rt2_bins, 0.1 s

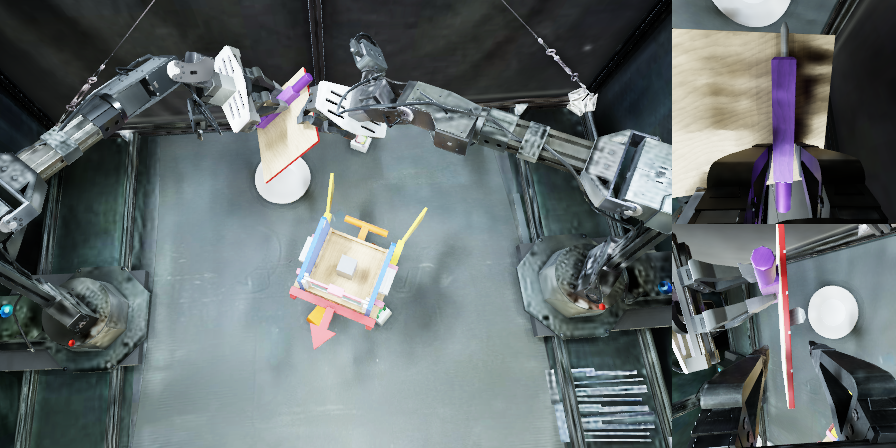R 272 19 251, 33 66 -68, -2 -72 -70, 36. L 336 71 229, 17 -66 -73, 97 25 0, 18. Camera -160 -4 981, 32 -1 -95, -7 -100 -1

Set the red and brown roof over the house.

0 128 128 128 128 128 128 122 128 128 128 128 128 128 255
